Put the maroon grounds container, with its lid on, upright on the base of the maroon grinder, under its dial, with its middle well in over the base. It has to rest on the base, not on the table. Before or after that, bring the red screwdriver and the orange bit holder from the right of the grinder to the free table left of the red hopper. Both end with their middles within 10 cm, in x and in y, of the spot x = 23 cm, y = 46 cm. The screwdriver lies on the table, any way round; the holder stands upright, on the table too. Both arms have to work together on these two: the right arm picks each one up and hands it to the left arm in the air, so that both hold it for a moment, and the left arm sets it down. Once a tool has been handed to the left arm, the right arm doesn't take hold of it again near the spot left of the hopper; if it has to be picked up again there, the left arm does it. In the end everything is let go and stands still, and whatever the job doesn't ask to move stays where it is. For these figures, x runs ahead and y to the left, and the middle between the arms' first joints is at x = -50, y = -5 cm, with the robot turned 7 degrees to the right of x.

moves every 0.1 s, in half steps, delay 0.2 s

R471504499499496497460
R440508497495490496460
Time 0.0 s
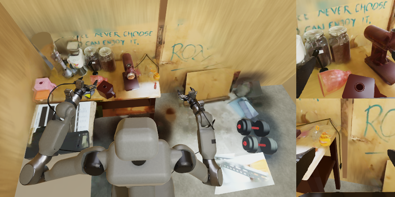C560 R569770425472524593596500529101e599785272 L404734423523527593597500476100e356744270

R446504497497490497460e537468508
R448500498497492497475e547458509
R436514496494490494487
R424514494493486496495
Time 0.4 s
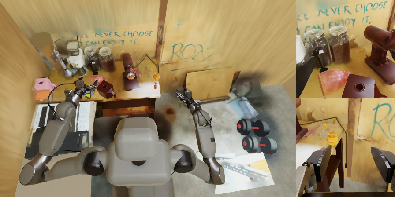C560 R561771425468527591594499533054e603782275 L404734423523527593597500476100e356744270

R427506497497488497500e534468530
R425506496497488497500e541458535
R427510493496486494500
R428506495496488494500
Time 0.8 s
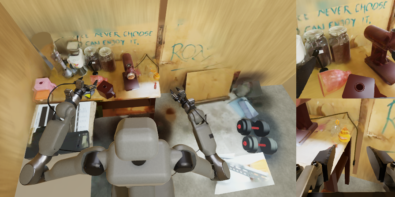C560 R547774424462532587591498541049e608777280 L404734423523527593597500476100e356744270

R425506496496488494500e522476549
R428504495495488496500e525468551
R430506496496488494500
R423508496495488496500
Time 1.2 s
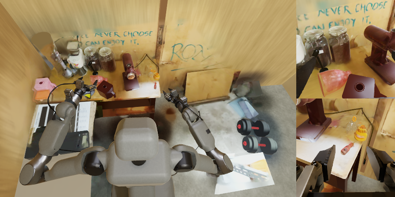C560 R533776424456536582588497548049e612774288 L404734423523527593597500476100e356744270

R428504495497488497500e503488554
R430504496497488497500e508478558
R429506498496488494500
R432510496493488496500
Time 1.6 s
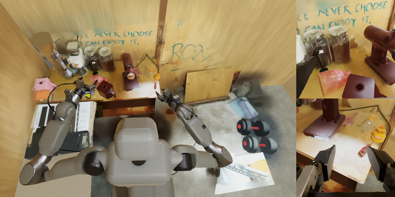C560 R519777423451540577583496555049e612772298 L404734423523527593597500476100e356744270

R431506498495488496500e491492560
R430508500496488494500e501472568
R435508500497488495500
R435508500496490494500
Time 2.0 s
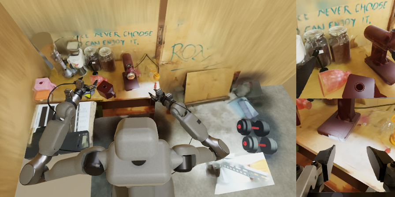C560 R505779422446545571578496562049e610770310 L404734423523527593597500476100e356744270

R429510498493490496500e491466573
R433506499496488494500
R433508499497488495500
R431512498496488494500
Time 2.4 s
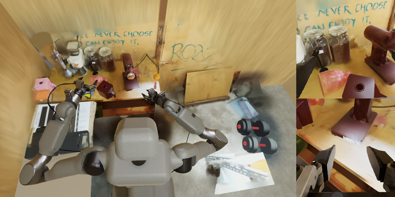C560 R492781422442549565573496568049e608765323 L404734423523527593597500476100e356744270

R435512498495490496500e479468565
R436508502496490494500
R430510500496488494500
R433508499495488496500
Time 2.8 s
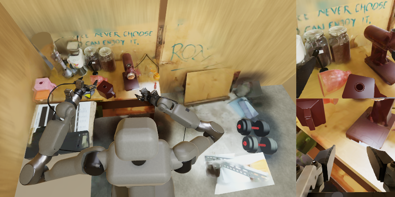C560 R478783421439553559568497573049e603761335 L404734423523527593597500476100e356744270

R439512501496490494500e466466558
R434510501496490494500e461462561
R436508502496490494500
R438510503496490494500
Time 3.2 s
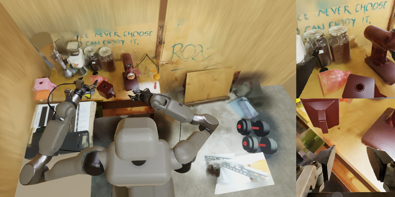C560 R464785420436557551561498579049e595756347 L404734423523527593597500476100e356744270

R441510501496490494500
R447508501497492497500
R463506503497494497500
R470508501497496497500e480458529
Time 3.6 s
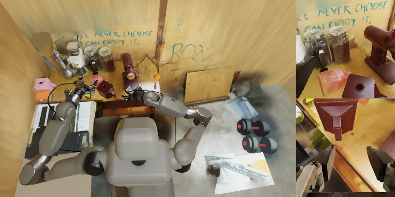C560 R452786420434560545556498583049e587751356 L404734423523527593597500476100e356744270

R474504502499496497500e484450529
R478504503
R482506503499496497500
R485504501e487462519
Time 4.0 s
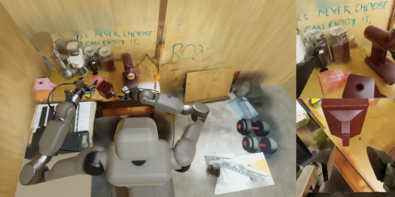C560 R447787420434562542553499585049e583745361 L404734423523527593597500476100e356744270

R488502504e489452520
R488502504501498496500
R485504501
R491502501e489462513
